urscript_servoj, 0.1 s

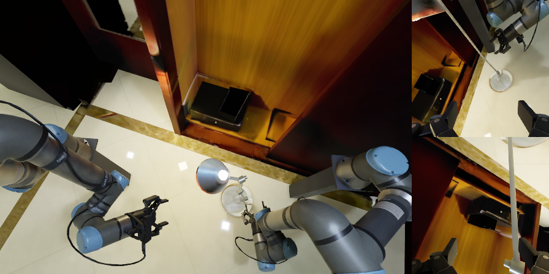R joints -149 -21 103 -127 215 -59, -142 -245 309, 90 8 -43, -22 93 -30, 87. L joints -210 -116 -133 8 128 -14, -226 175 611, 33 -66 -67, -92 -6 -40, 88. Camera -262 27 1545, 37 1 -93, 7 -100 1
servoj([-2.6005, -0.3659, 1.7991, -2.2168, 3.7570, -1.0230]) # right
rq_move(1) # right
servoj([-3.6569, -2.0166, -2.3277, 0.1414, 2.2402, -0.2483]) # left
rq_move(0) # left

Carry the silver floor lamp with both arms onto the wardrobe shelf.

servoj([-2.6549, -0.2860, 1.6631, -2.2192, 3.6624, -1.0577]) # right
rq_move(0) # right
